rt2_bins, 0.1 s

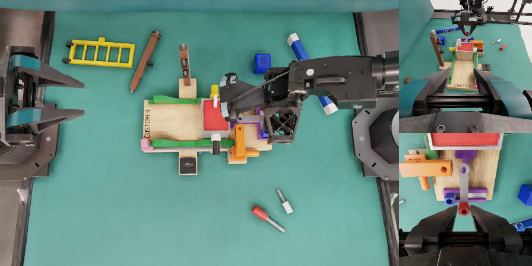R 38 -149 83, 0 -4 -100, 100 0 0, 18. L 23 216 248, 8 -93 -35, -100 -9 0, 40. Camera -130 10 673, 22 0 -98, 0 -100 0

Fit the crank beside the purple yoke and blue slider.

0 128 128 128 128 128 128 255 128 128 128 128 128 128 91
